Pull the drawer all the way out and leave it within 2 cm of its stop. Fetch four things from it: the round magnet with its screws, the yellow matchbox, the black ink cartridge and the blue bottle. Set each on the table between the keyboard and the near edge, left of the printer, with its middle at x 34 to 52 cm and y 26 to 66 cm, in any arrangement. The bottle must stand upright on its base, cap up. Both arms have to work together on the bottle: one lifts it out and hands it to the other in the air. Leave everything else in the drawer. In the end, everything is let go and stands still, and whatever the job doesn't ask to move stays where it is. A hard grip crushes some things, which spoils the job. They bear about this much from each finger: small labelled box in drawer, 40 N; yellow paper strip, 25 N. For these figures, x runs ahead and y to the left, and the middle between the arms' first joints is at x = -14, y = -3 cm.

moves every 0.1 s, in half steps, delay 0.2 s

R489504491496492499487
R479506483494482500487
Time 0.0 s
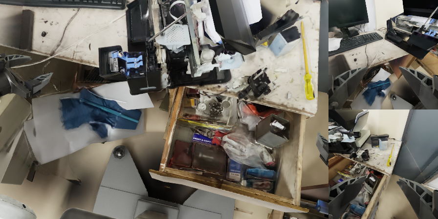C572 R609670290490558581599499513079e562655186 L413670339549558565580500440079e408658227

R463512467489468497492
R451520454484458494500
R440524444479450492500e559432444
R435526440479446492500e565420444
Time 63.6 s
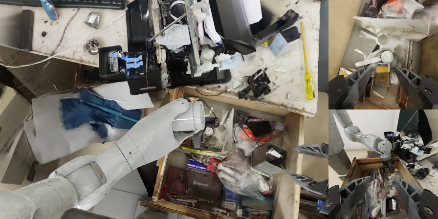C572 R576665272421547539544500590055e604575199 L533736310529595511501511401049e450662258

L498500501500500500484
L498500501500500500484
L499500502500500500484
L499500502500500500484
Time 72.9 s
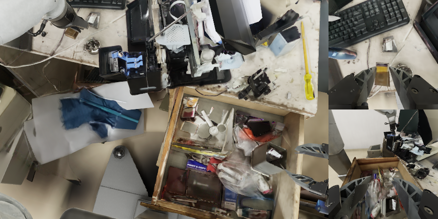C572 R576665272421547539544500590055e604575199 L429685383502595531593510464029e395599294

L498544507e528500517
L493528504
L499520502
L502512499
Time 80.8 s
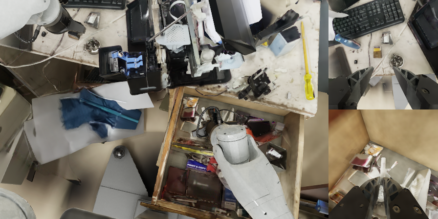C572 R536733315491585552599500517008e569657211 L429675370499595531594511468047e388588287

R480518497499518502493e469510501
R491520498499506502493e497502505
R499512498
hold
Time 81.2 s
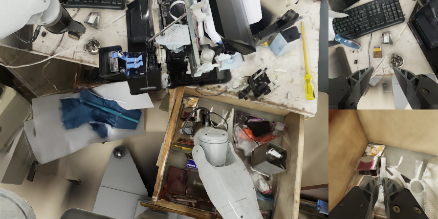C572 R530736314499585552600503497008e556662209 L429675370499595531594511468047e388588287

hold
hold
R500500500500500500514
R500498500500500500513
R500484492500500500511
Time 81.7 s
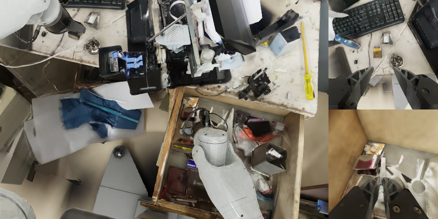C572 R530737314499586552600503498009e556662209 L429675370499595531594511468047e388588287

R501472483
R503450468
R507432458e527486455
R515416452504496499500e543478446
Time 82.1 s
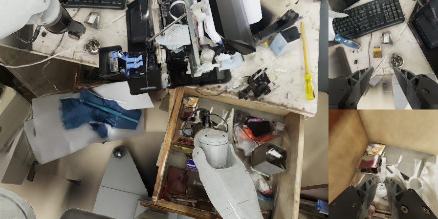C572 R530732312499586552600502498020e558661206 L429675370499595531594511468047e388588287

R524408447506492498500
R536406444504492499500
R543408446506492498500
R548408449508490498500e588430450
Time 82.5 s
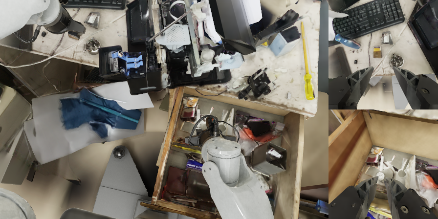C572 R533716302497585553600502501020e565656196 L429675370499595531594511468047e388588287

R547410447506488498500e599410455
R549416455507488494500
R542424457507490496500
R529446464503494497500
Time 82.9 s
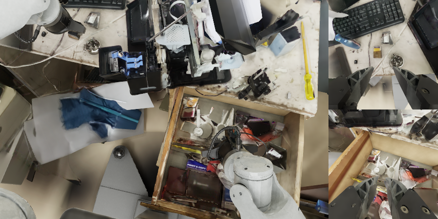C572 R542698292494582557600502508020e580643186 L429675370499595531594511468047e388588287

R524462474501496498500e556418492
R511482487e543442504
R508494493
hold
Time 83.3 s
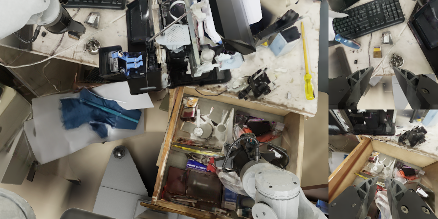C572 R547688286492581559599501512020e590629180 L429675370499595531594511468047e388588287

hold
hold
hold
hold
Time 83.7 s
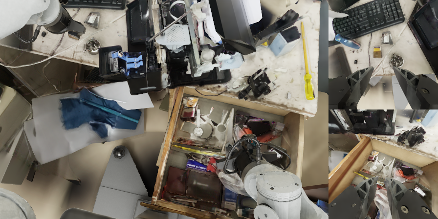C572 R548687286493581559599500513020e592626181 L429675370499595531594511468047e388588287

hold
hold
hold
hold
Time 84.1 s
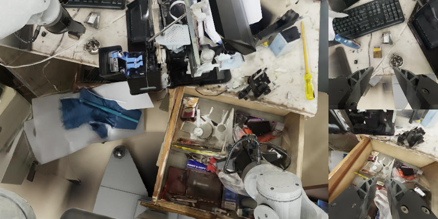C572 R548687286493581559599500513020e592626181 L429675370499595531594511468047e388588287

hold
hold
hold
hold
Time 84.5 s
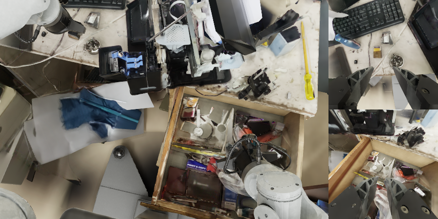C572 R548687286493581559599500513020e592626181 L429675370499595531594511468047e388588287

done
